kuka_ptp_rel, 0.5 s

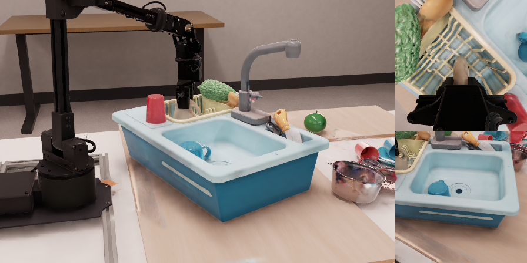R joints 36 3 15 -1 68 60, 249 186 142, 3 2 -100, -40 -92 -3, 20. Camera 77 -807 449, 19 92 -35, 98 -20 0

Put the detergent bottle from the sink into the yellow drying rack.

PTP_REL {A1 0.37, A2 -0.04, A3 -0.09, A4 -0.47, A5 -0.24, A6 0.61}
GRIP(32.5)
